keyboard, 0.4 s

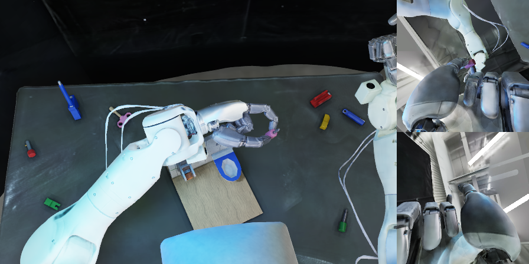R 357 563 396, -76 -64 5, -28 26 -92, 30, tips -43 -76 199, -39 -112 197, -20 -77 98, -1 -80 91, 17 -86 81. L 153 706 244, 87 26 -42, 39 16 91, 13, tips -41 87 192, -42 109 193, -20 75 101, 1 78 94, 18 84 83. Camera 1037, 0 94 33, 100 0 0

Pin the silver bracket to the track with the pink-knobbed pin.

R> a42 f78 s36 k5 q16 j22 z2 L> x13
